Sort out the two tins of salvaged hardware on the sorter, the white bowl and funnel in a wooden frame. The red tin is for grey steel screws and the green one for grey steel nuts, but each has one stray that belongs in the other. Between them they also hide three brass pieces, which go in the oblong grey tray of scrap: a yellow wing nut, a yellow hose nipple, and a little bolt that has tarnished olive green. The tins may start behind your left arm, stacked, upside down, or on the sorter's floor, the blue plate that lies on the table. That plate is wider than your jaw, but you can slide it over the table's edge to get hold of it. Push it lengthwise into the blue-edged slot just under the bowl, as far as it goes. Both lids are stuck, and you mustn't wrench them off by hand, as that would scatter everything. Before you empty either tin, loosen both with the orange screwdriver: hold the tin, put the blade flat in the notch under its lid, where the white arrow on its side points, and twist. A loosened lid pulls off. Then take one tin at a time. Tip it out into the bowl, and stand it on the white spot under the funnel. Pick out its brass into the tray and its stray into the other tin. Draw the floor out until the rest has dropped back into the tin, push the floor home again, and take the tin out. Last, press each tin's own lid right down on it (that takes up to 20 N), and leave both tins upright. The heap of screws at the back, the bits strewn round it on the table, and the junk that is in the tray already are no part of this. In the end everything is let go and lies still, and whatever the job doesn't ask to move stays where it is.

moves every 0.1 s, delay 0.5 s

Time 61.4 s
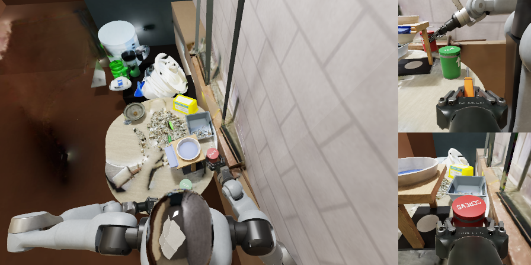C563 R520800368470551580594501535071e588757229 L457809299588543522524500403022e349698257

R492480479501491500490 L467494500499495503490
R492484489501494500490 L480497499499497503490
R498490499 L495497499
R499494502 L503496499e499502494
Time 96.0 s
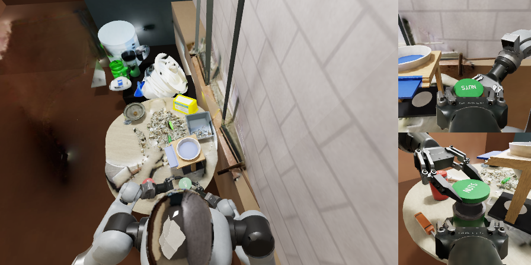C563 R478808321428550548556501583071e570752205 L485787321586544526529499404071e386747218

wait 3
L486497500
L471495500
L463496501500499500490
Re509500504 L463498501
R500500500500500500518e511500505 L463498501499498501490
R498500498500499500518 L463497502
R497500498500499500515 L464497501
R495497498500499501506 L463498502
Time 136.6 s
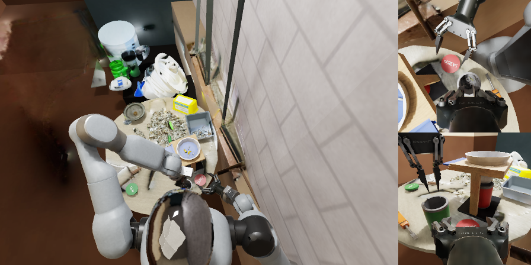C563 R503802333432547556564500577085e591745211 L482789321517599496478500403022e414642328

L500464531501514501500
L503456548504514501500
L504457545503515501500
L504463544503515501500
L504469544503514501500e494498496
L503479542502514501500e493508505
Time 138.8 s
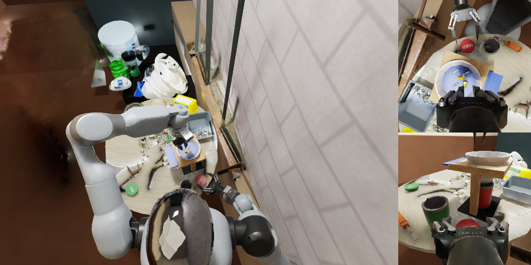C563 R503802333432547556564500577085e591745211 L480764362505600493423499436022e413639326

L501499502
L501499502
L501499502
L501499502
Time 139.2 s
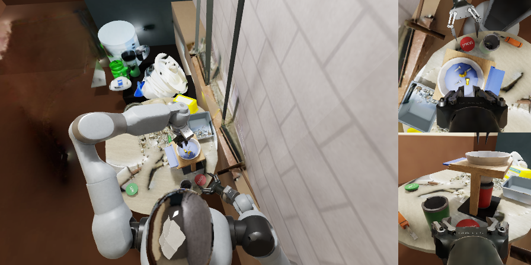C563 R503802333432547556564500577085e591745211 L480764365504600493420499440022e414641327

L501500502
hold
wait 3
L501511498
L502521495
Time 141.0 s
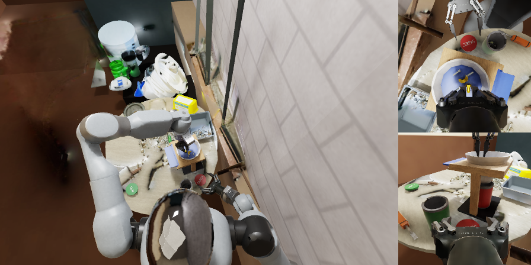C563 R503802333432547556564500577085e591745211 L482777364505600493421499439014e413651332

L497477519496500496490
L493486522495499496490
L495489521496499496490e493510503
L496492517497499497490
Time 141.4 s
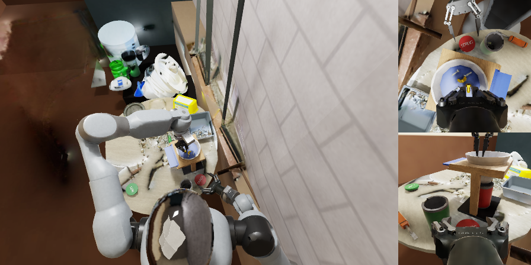C563 R503802333432547556564500577085e591745211 L481775363504600492420498440014e412651332

L498495510
L499496508498500498490
L498495507497500498490
L497496509
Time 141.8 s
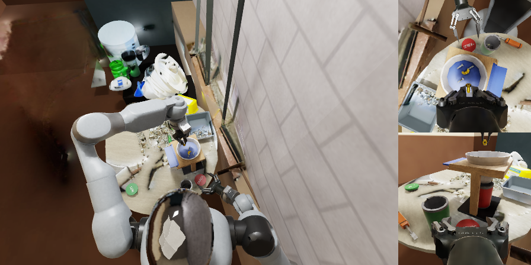C563 R503802333432547556564500577085e591745211 L480764370509599486420499440014e408650331

L499496508499500498490e504496500
L499496506e506496500
L497496508499500499490
L499495506
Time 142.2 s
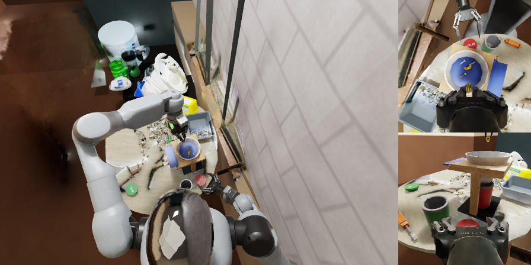C563 R503802333432547556564500577085e591745211 L479762374512598482420499440014e408653332

L499498504
hold
hold
hold
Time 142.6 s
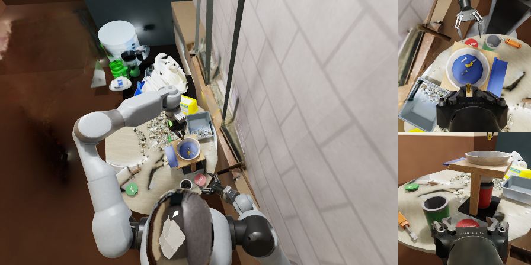C563 R503802333432547556564500577085e591745211 L478760377515597480420500440014e408653332

L503502508499493499490
L505503518499484498490
L504504524499481498490
L503503524500482498490
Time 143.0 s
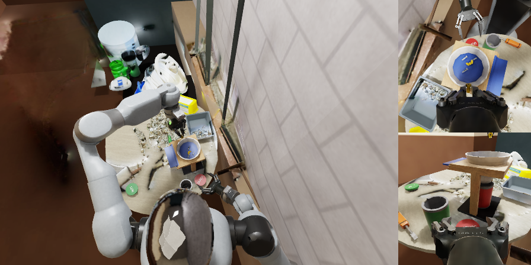C563 R503802333432547556564500577085e591745211 L477759378515597480420500439014e408653332

L503504524500482498490
L503503523500481498490
L503504524500481498490
L503504523500482498490
L503506523500482498490
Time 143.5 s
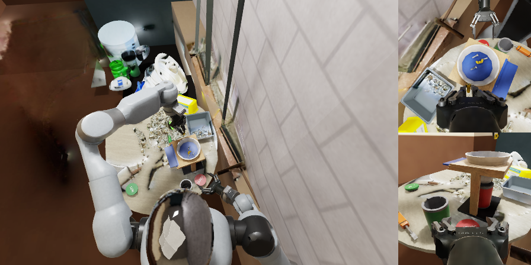C563 R503802333432547556564500577085e591745211 L479760385522596482435501424014e409655333

L504507523500482498490
L503510522500481498490
L503513522500481498490
L503516520499482498490
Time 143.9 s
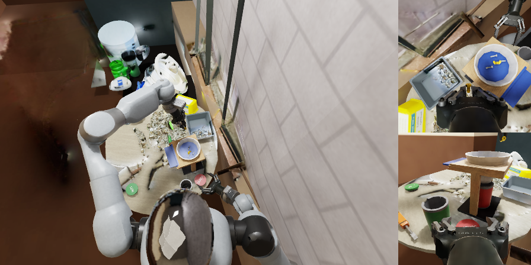C563 R503802333432547556564500577085e591745211 L481762394529595489458502409014e409659334

L502519521499482499490e498522505
L503522521500482499490e499523505
L504523520500482497490
L502525519500483498490
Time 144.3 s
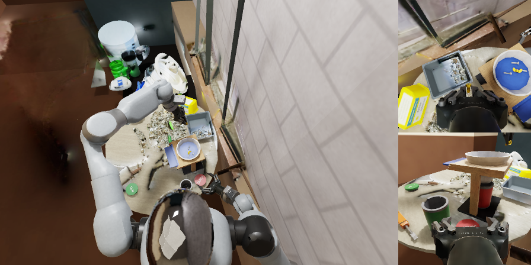C563 R503802333432547556564500577085e591745211 L482766403533594497484503401014e409663336

L503527518500483498490
L506527517500485498490
L508527514499486499490e514517505
L509527515499487499490e518516505
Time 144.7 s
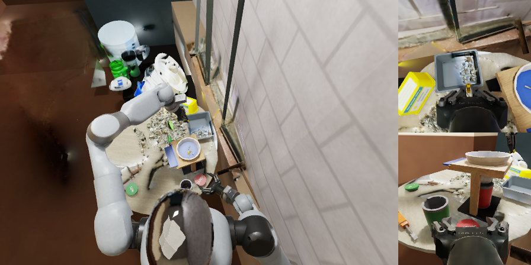C563 R503802333432547556564500577085e591745211 L484774412535593506511502401014e409671338

L508527515500489500490
L508529513500490500490
L512527512500492499490
L513527511500492499490
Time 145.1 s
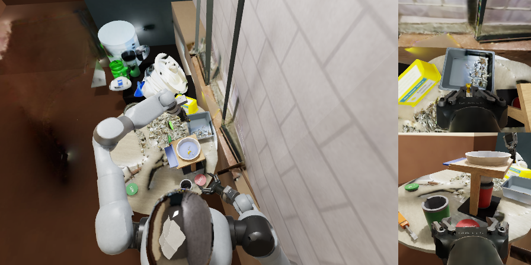C563 R503802333432547556564500577085e591745211 L486785419536592514535501406014e411681340

L510524511500492500490
L506516508500495500490e518509501
L505512507500496500490e515505501
L502512509501496501490
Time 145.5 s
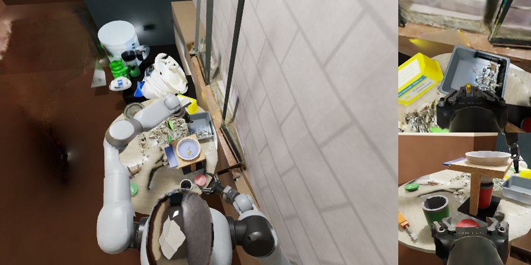C563 R503802333432547556564500577085e591745211 L490797424535592519549500413014e418689342

L504512506501497500490
L503511504500497500490
L502506504
L501505503
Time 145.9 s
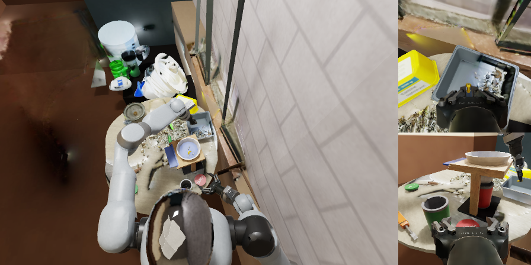C563 R503802333432547556564500577085e591745211 L495805427534591522556499417014e426696342

L499507502
L499507500
L499506500
L500506501
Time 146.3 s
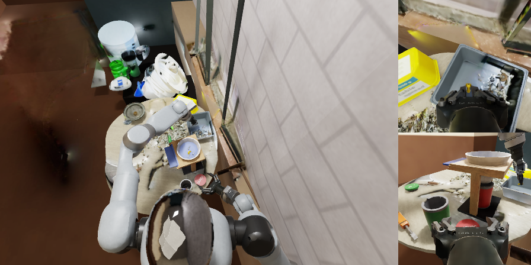C563 R503802333432547556564500577085e591745211 L497810429533591523559499420014e430700342

L500504501500500500514
L499502500500500500510e503496501
L499500501500500500507e502495501
L498499502
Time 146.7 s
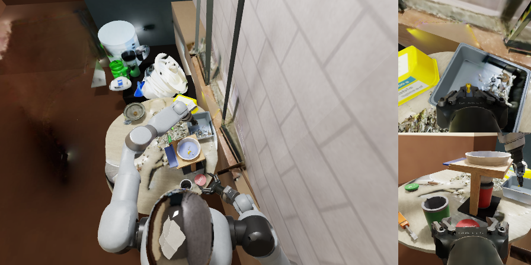C563 R503802333432547556564500577085e591745211 L497812430533591524560499420014e432702342

L500498501
hold
hold
hold
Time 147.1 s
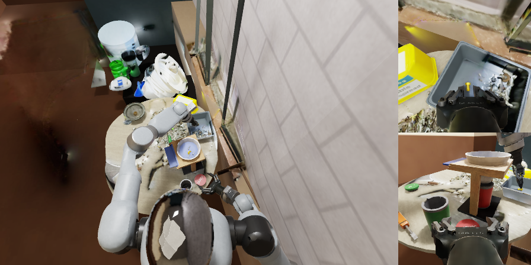C563 R503802333432547556564500577085e591745211 L497814429533591523561498420023e433702342

hold
hold
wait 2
L492480495
L485460490
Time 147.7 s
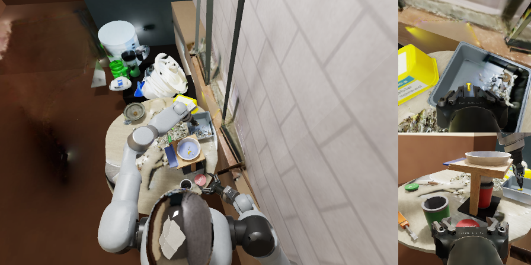C563 R503802333432547556564500577085e591745211 L497814430533591523560499420023e433701342

L484448488
L489451482
L490455479
L488456481
L491463478499499500500e481458491
L493469476499498501500e489455490
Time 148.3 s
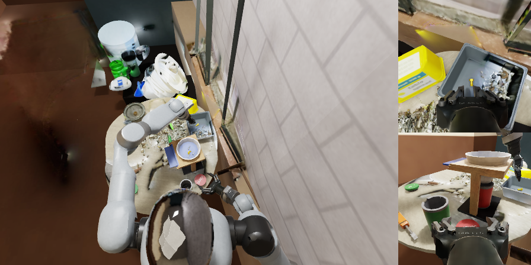C563 R503802333432547556564500577085e591745211 L491803429532591525561500421023e424693342

L494479472499497502500
L496484470498496502500
L499487466497496502500e498467490
L499486468498496502500
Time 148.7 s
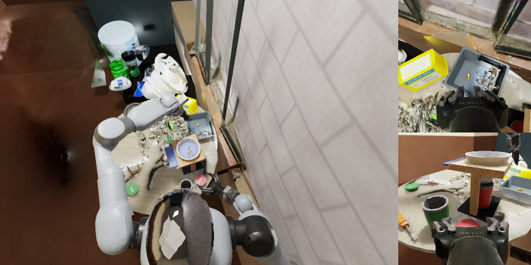C563 R503802333432547556564500577085e591745211 L486784422533591524562499421023e410678339

L499487468498496502500
L498488467497495502500e499472488
L498487468498495502500e503470487
L499488469499495502500
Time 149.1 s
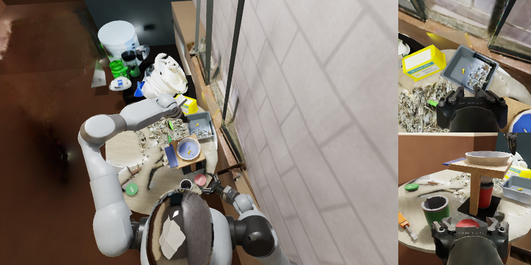C563 R503802333432547556564500577085e591745211 L484775413530592524566498425023e406664335

L500492467498495502500
L500493467497495502500e509473488
L500495467498494502500e514471487
L500496468499494503500
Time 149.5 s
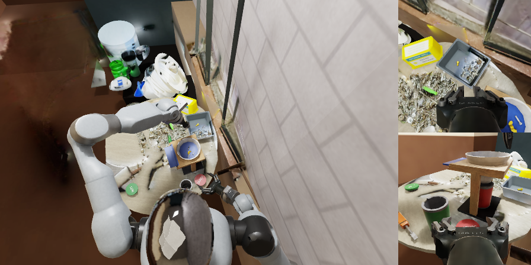C563 R503802333432547556564500577085e591745211 L484768401526594524572497431023e405652331

L501500465497494503500
L502501466497494502500
L502502469498495502500
L502503473498495502500
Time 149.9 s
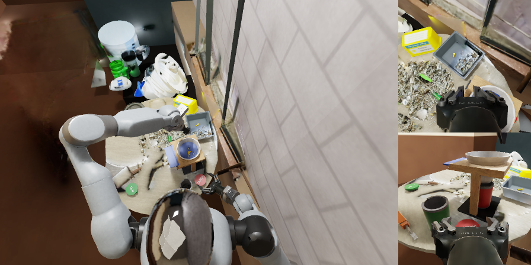C563 R503802333432547556564500577085e591745211 L484763387521595523579497439023e407641325

L502502478498496502500
L502501488e494506503
L502500491500499500500e490510504
L502502488499498500500
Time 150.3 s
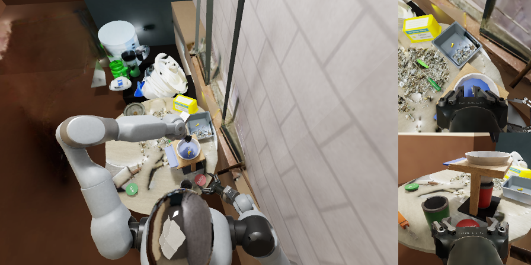C563 R503802333432547556564500577085e591745211 L484763374516596522585498447023e410634322

L503502488499498500500
L502501491499498500500e495507503
L501500492e491510505
L502501491499499500500
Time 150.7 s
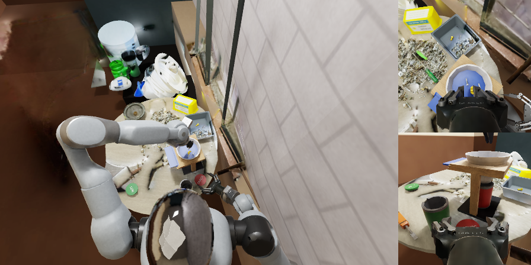C563 R503802333432547556564500577085e591745211 L485763367512597521588500452023e411633321

L502501491499498501500
L502501493e477535513
L504502493e490515505
L503500497
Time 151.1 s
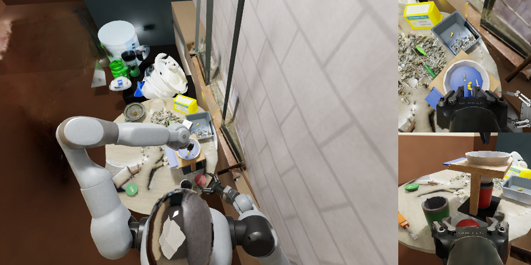C563 R503802333432547556564500577085e591745211 L485763363511597521589500454023e408636322

hold
hold
L501512503
L502523507
